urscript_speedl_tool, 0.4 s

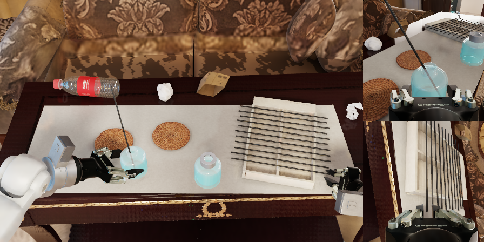R 347 844 612, -14 61 78, 15 -77 62, 15. L -141 851 666, 71 50 50, 58 0 -82, 68. Camera 886, -2 72 69, 100 2 0

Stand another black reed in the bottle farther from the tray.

speedl(in_tool([0.006, -0.002, 0.014, 0.00, 0.01, 0.00]), a=5) # right
rq_move(255) # right
speedl(in_tool([0.000, 0.000, 0.000, 0.00, 0.00, 0.00]), a=5) # left
rq_move(112) # left
